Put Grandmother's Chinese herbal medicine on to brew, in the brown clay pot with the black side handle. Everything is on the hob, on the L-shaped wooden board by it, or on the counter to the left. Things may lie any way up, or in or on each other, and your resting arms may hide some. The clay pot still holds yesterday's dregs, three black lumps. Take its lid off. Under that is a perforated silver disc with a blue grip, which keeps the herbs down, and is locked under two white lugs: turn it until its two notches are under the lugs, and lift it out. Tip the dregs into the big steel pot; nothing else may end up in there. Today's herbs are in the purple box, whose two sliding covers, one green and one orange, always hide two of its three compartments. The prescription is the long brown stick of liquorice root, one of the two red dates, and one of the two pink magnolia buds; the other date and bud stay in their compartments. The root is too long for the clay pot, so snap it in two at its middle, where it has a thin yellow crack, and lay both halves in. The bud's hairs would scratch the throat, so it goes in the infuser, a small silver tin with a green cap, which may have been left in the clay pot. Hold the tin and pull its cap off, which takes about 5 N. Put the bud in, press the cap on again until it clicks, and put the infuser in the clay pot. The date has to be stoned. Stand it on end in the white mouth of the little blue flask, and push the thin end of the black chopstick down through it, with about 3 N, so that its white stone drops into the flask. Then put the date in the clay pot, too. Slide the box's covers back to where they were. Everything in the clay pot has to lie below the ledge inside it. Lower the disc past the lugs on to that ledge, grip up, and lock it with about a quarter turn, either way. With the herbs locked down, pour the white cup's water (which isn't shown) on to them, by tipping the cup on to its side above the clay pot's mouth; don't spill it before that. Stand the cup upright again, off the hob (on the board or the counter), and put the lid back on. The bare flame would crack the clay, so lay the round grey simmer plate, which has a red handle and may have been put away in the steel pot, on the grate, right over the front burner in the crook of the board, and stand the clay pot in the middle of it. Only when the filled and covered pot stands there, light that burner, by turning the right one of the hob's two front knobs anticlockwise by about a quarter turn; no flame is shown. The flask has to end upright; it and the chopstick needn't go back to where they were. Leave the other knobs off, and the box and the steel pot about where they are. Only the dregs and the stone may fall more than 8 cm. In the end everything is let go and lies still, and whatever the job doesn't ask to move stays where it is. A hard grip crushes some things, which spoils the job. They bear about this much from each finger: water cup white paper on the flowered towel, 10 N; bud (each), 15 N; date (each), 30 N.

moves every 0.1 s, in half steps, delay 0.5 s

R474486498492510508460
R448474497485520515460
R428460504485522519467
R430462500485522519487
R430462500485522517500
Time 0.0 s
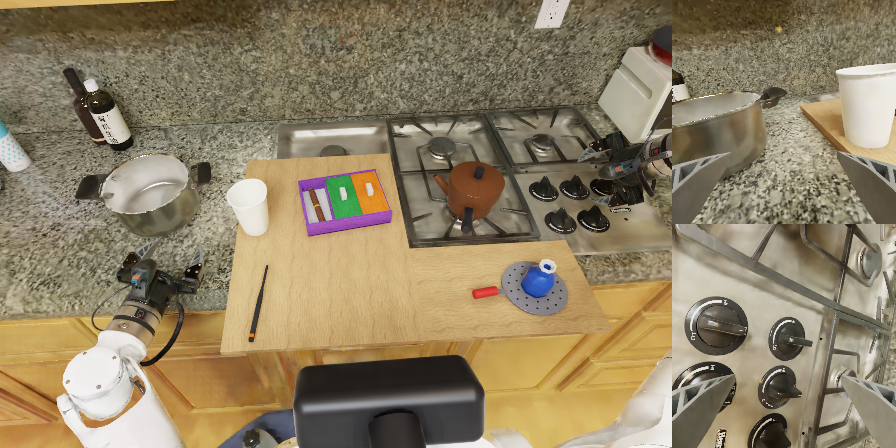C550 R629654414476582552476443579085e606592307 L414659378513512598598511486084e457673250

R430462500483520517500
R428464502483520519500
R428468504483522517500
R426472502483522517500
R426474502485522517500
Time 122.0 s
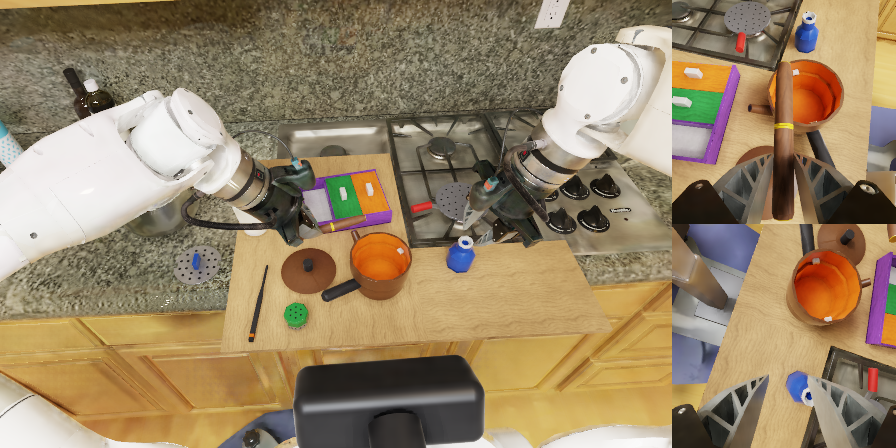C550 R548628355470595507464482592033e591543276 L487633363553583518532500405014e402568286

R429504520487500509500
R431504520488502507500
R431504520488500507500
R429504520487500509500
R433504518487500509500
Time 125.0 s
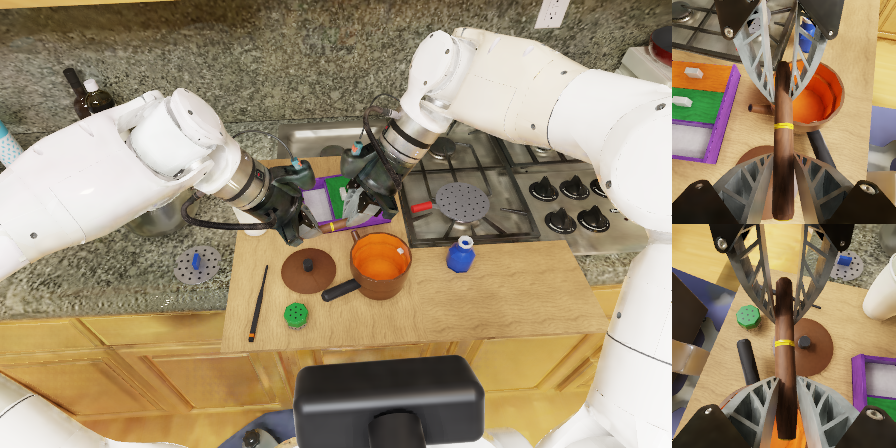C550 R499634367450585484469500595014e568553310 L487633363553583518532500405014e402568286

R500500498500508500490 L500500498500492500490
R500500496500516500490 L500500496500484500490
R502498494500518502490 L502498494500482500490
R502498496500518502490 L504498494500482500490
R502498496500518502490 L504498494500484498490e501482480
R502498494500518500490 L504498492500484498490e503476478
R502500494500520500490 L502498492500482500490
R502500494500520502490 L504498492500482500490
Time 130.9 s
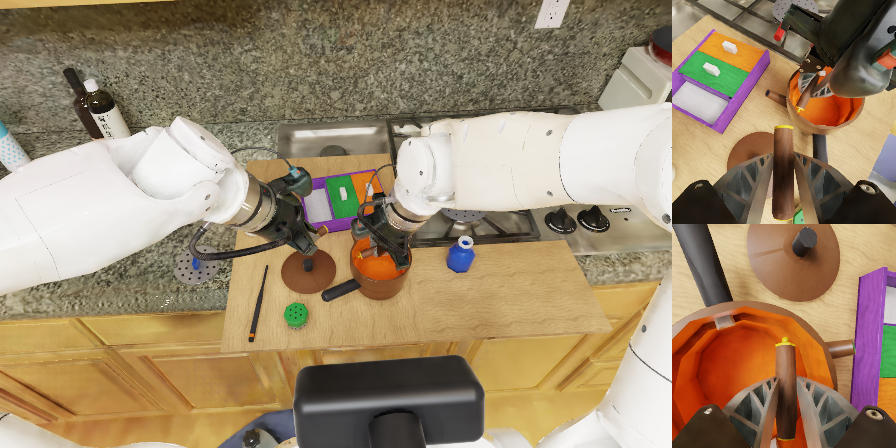C550 R513659371475594523474471592014e567545301 L485633360544583534562500421014e402560276

R500516498
R500516498
R500516498
R500512498
R500506498
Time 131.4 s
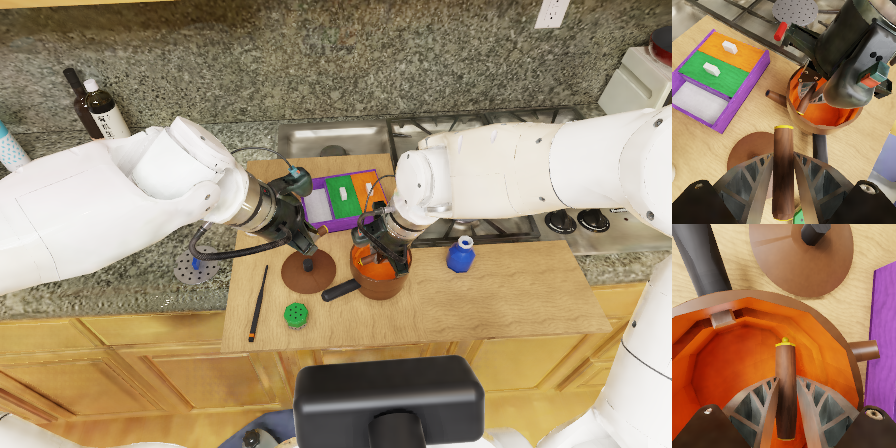C550 R513664371475594522474471592014e567546303 L485633360544583534562500421014e402560276

hold
R500502500500500500514
R500502500500500500508
R500502498500500500505
hold
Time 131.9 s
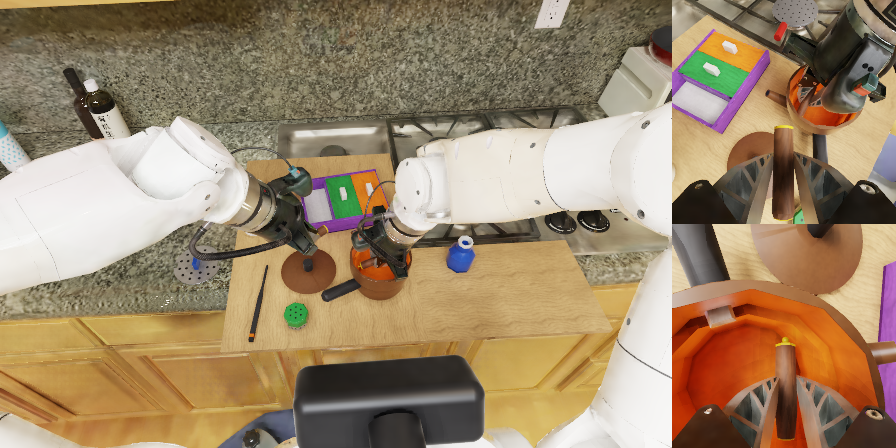C550 R513667371475594522474472592014e566547304 L485633360544583534562500421014e402560276

hold
hold
hold
hold
hold
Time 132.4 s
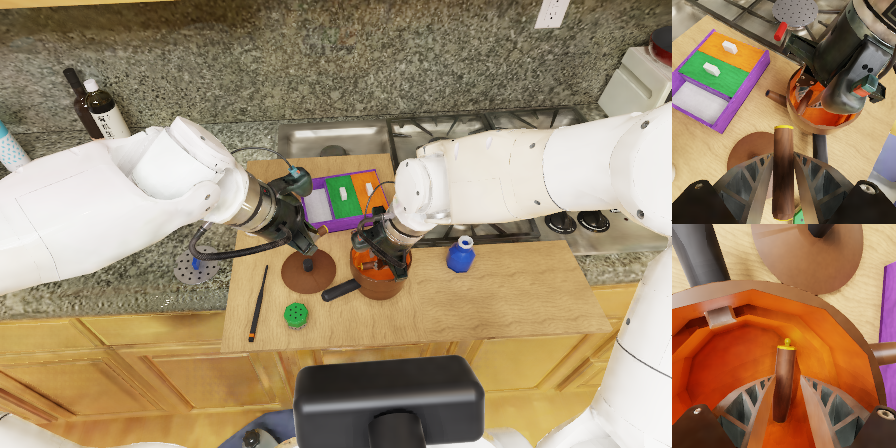C550 R513667370475594522474471592022e566547304 L485633360544583534562500421014e402560276

hold
R500470500
R500440500
R496450504
R504452502 L526506506502514506490e535468518
R514446495 L551514511503530514490e562454542
R533444490 L555522513505534518490
R551456483 L557524515503534516490
R537476486 L536516508501520510490
R537484486 L530514508502516508490
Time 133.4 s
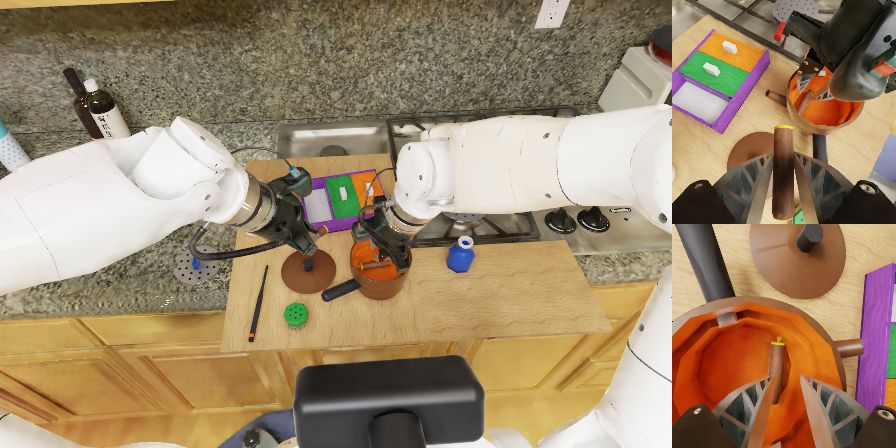C550 R513659370475594522474472592022e568544300 L486633361544583533560500420014e404559277

R555488477 L534520508503522510490
R561486478 L538522506501524510490
R557482477 L538524506501524510490
R560482475 L539526510503524512490
R557482477e553510455 L538526506501522512490
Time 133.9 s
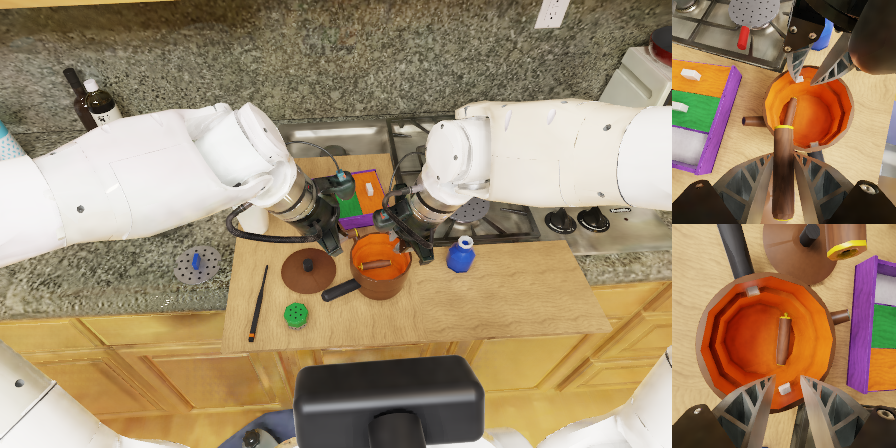C550 R522650367475594522474471592022e574541291 L498637363541588526538509408014e417552288

R557478477e551512453 L522514503500512506490
R557474477 L508504502
R553474479
R553470479
R557468479
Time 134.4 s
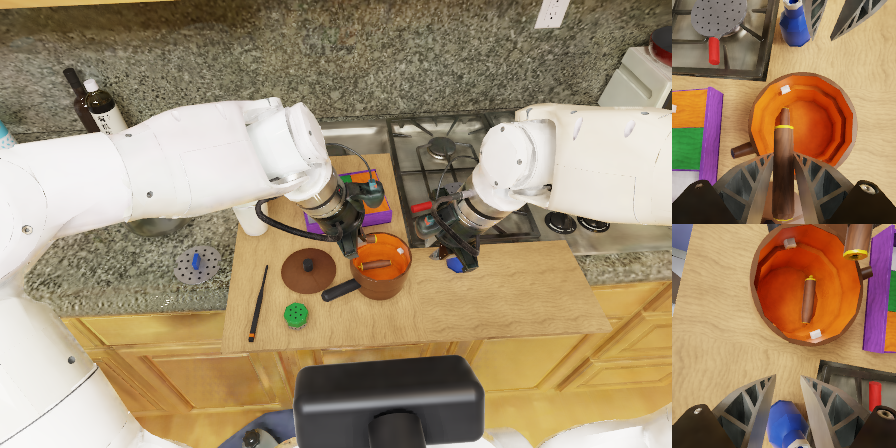C550 R539647361476595522474472592022e584540281 L507643366536591520516514402014e427551296

R553466481
R553464483
R555462483
R551466485
R531476492
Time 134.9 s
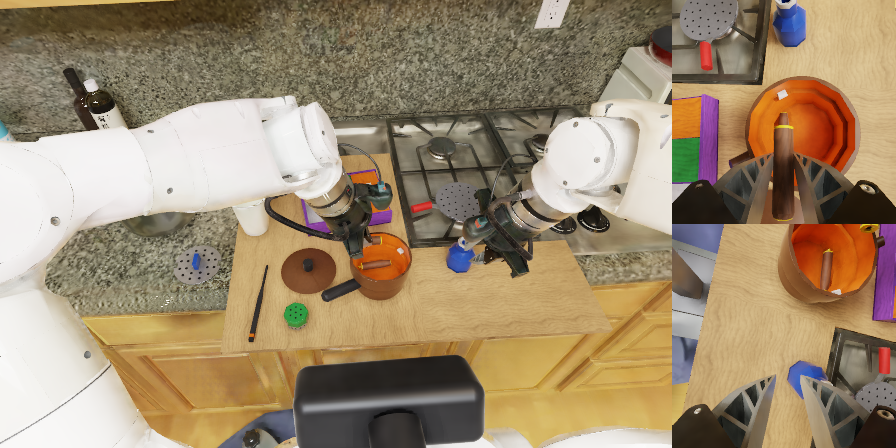C550 R556641355476595521474472592022e594543268 L508644366535592518513515402014e431551298

R524480493
R527482492
R526482494
R520484493
R518488495
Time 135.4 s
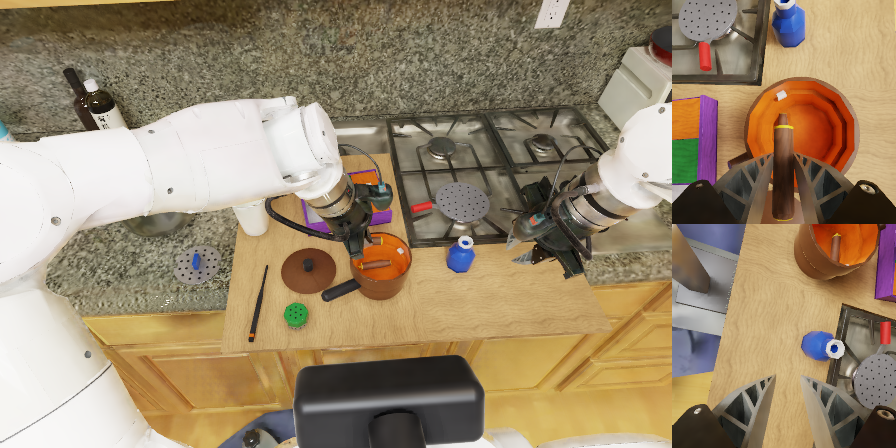C550 R568634350475594522474472592022e598545259 L509644366536592518513514402014e431552298

R514490497
R512490497
R510492497
R512492497
R512492497
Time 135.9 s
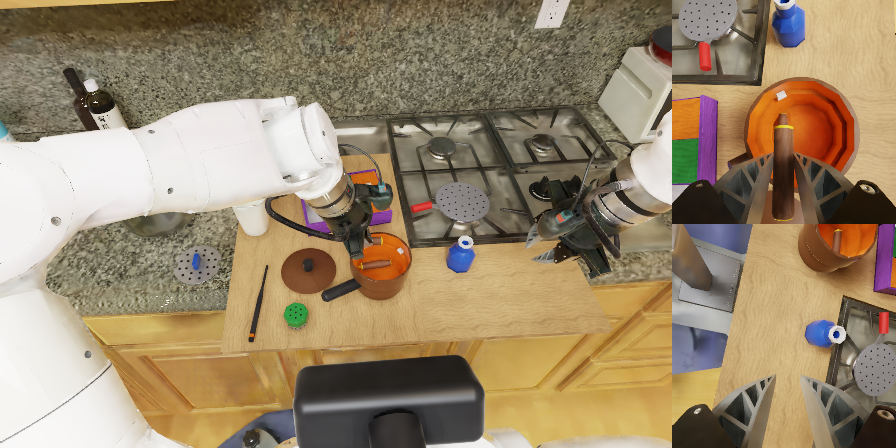C550 R573631348475594522474472592022e600546255 L509644366536592518513514402014e431552298

R508494498
R504496500
hold
hold
hold
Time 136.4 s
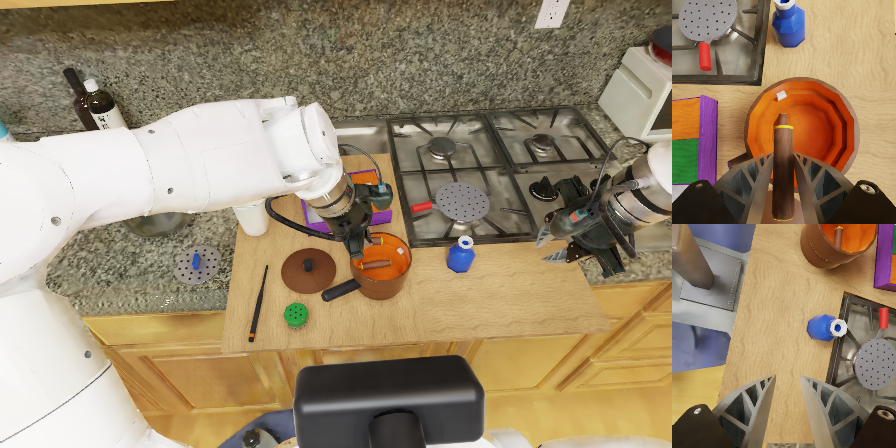C550 R577629347475594522474472592022e600547253 L509644366536592518513514402014e431552298

hold
L522512503
L546524509
L540540504
L522548503
L506554500
L500554498
L496540498
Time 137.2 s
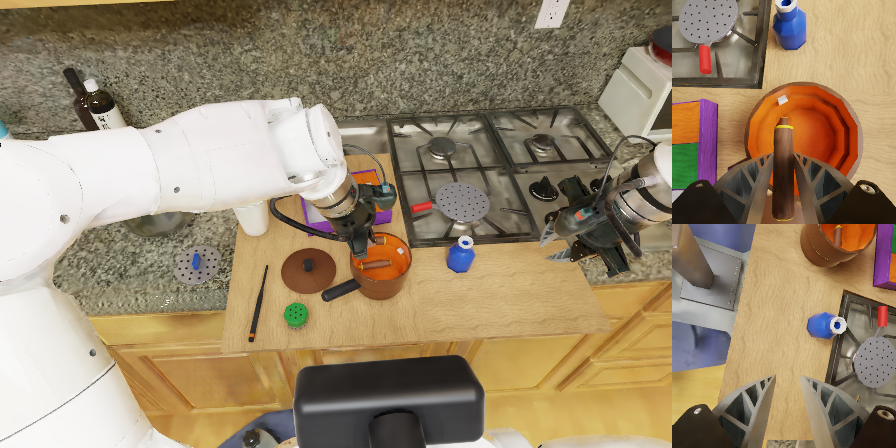C550 R577628347475594522474472592022e600547253 L512646367536592518513515402014e432552300

L496532498
L496530500
L496532498
L496526498
L496518498
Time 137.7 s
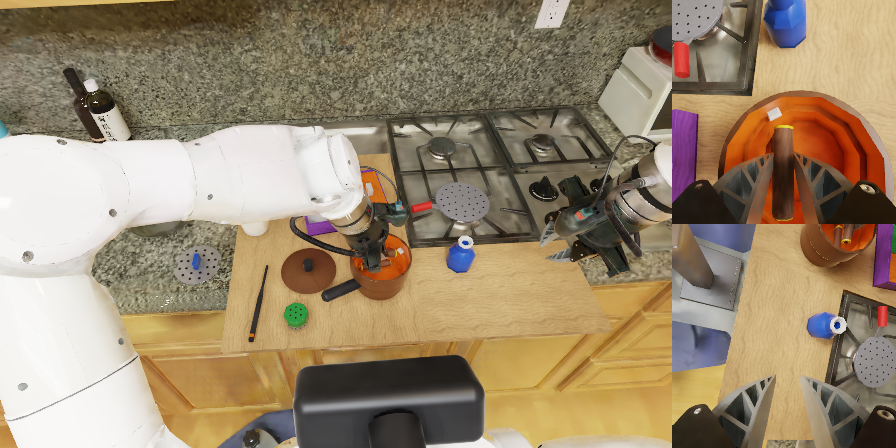C550 R577628347475594522474471592022e600547253 L516657368536591518513515402014e436557306

L496516500
L496518500
L496520500
L496518500
L496514500
